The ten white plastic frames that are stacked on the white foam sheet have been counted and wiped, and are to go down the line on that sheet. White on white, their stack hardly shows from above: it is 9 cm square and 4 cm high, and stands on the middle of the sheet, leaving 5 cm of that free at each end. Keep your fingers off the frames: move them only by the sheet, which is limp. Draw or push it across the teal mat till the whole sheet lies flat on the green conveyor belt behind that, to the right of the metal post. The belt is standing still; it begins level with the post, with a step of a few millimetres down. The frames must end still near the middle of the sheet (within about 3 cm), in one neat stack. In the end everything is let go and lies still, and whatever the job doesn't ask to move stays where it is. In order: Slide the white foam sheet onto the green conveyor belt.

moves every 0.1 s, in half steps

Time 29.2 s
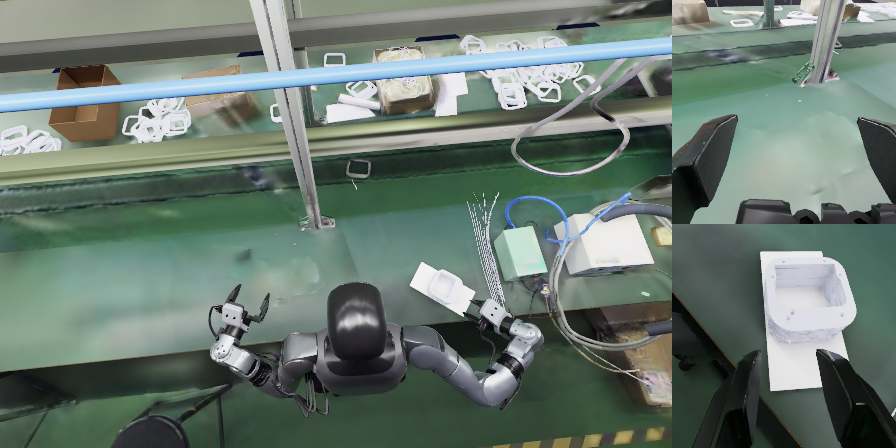C570 R595757278440565547559496581035e587716229 L441736290529525593596495472082e461745227

R519548469507480496500
R517532476505488494500
R510518484
R508504493
R505498496
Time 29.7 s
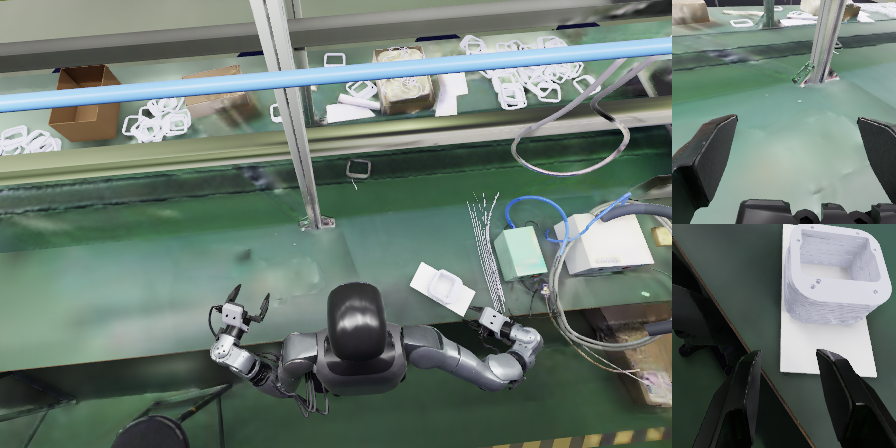C570 R596763274437565543551493586035e591715237 L441736290529525593596495472082e461745227

R506496500
R507496502
R507494502
R505496503
R503498501
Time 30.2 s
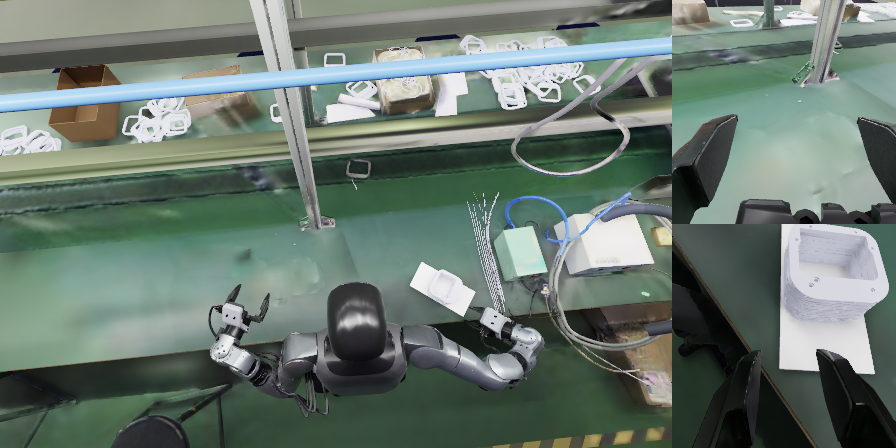C570 R597762274437565543551493585035e591714237 L441736290529525593596495472082e461745227

hold
hold
hold
R498506501
R495512504
R490528507
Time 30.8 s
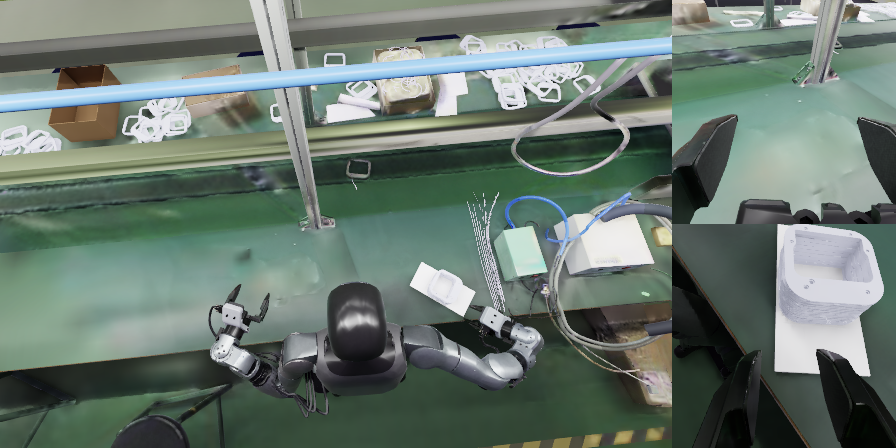C570 R597763275438564544552491585035e591715238 L441736290529525593596495472082e461745227

R485542505
R484546503496502501500
R487542500
R491536497
R492532496
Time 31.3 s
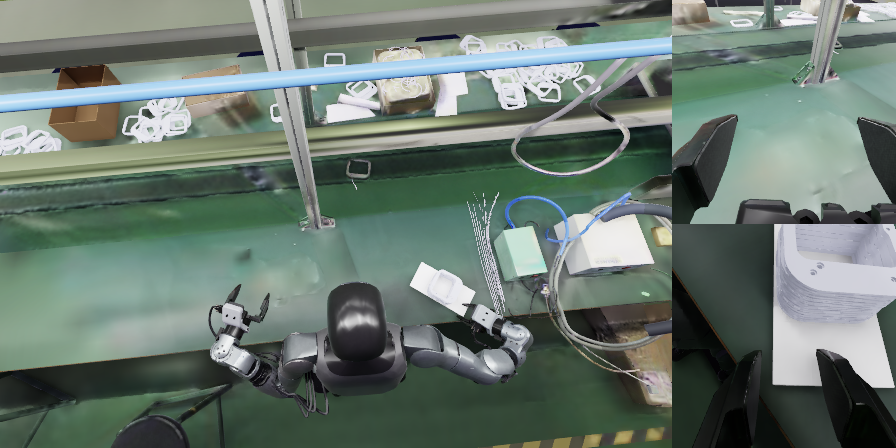C570 R595771278438564546553491584035e590721240 L441736290529525593596495472082e461745227

R494524494
R496518493
R496512493496498501465e501502510
R496510493496500501465e502500508
R493510490495500504474
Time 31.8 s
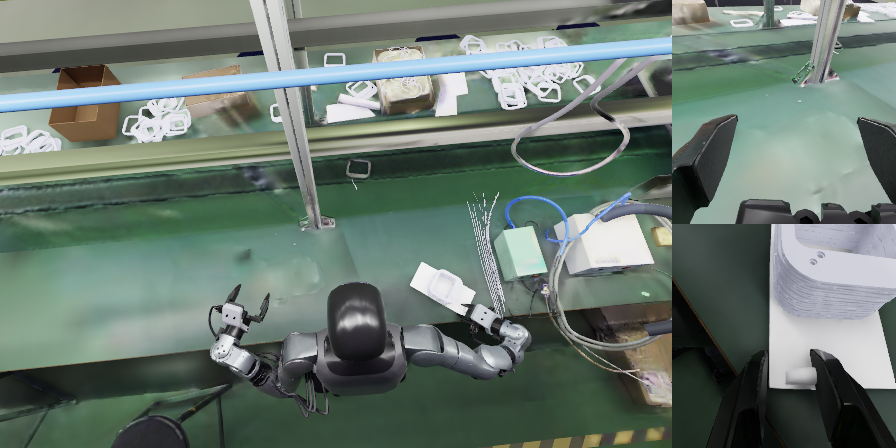C570 R595772278439564547553489584027e590722242 L441736290529525593596495472082e461745227

R493510490495500504474
R493508490494498502474
R492510488494498502490
R492510488495498504490
R493510490495498504490
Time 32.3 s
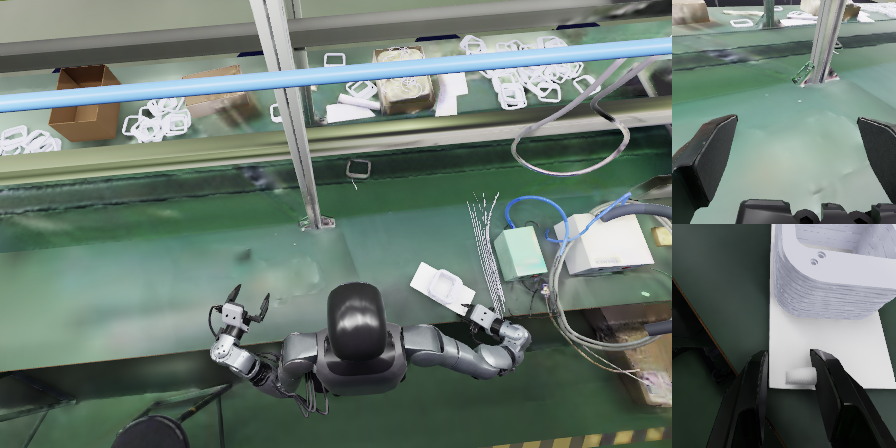C570 R595772278439564547553489584026e590722243 L441736290529525593596495472082e461745227

R493508490495500504490
R493508490494500502490
R493508490494500502490
R493508490494498502490
R493508492494498502490
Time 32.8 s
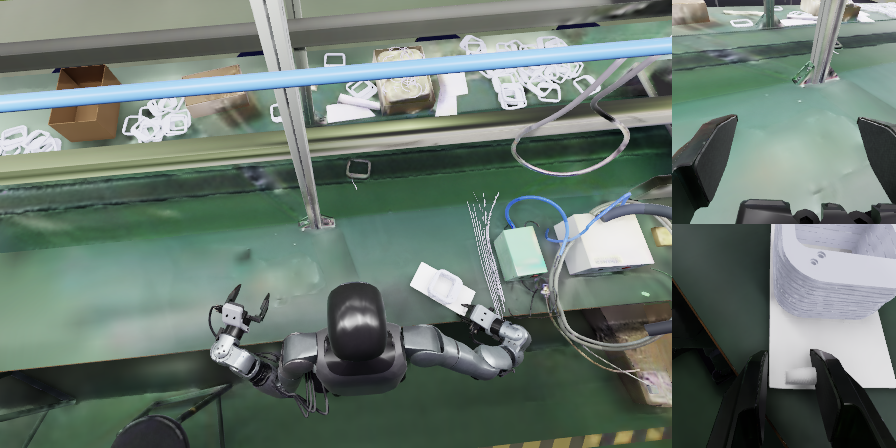C570 R595772278439564547553489584026e590722242 L441736290529525593596495472082e461745227

R493508492
R493508492
R493504492494498502514
R493502492494498502509
R493498492496498501507
R496494495
R499490492
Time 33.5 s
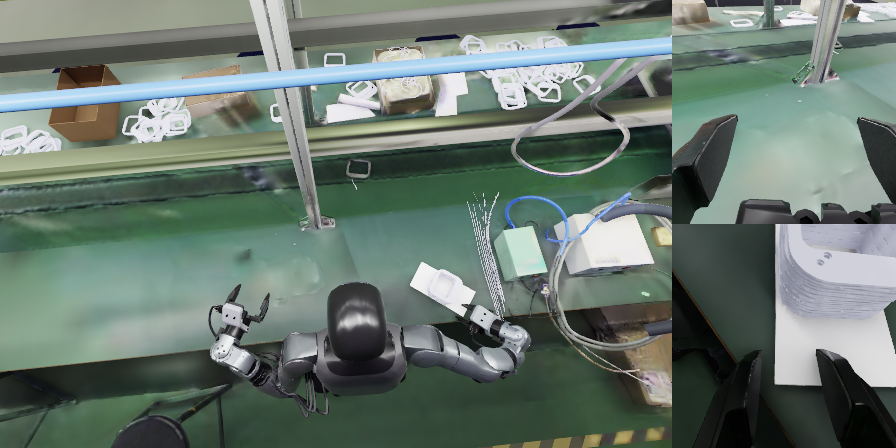C570 R594772277439564546554491584035e590721241 L441736290529525593596495472082e461745227

R505484490
R508486493
R510486499
R510490505
R506494506
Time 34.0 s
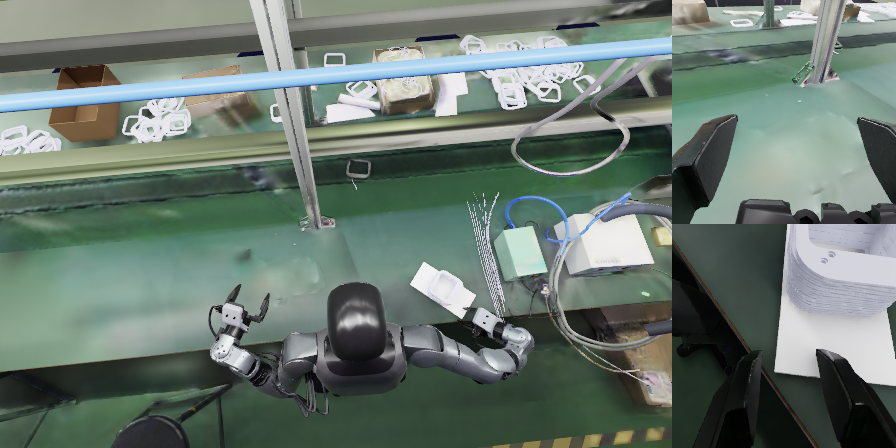C570 R595771274438565543552494585035e590720240 L441736290529525593596495472082e461745227

R504494507
R502494508
R502494508
R502496508
R502496506
